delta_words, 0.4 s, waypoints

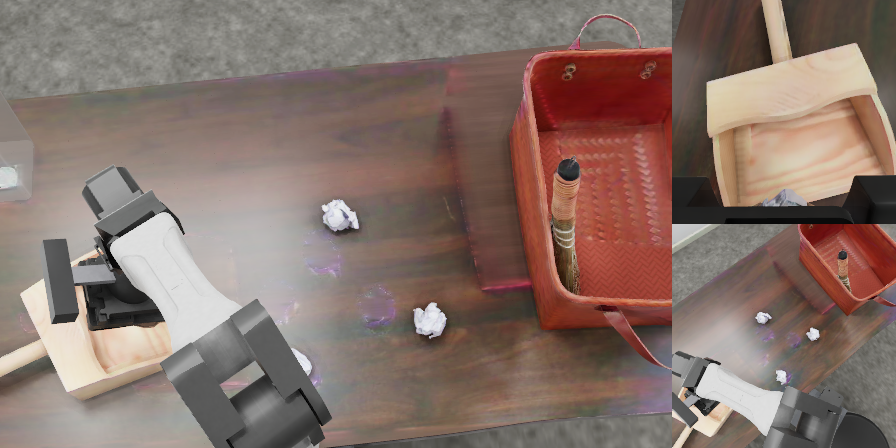R -240 983 300, -43 89 -16, -29 3 96, 35. Camera 1050, 0 92 39, 100 0 0

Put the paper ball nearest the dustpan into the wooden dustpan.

R left 21 up 9 near 6 ccw 6 close 3
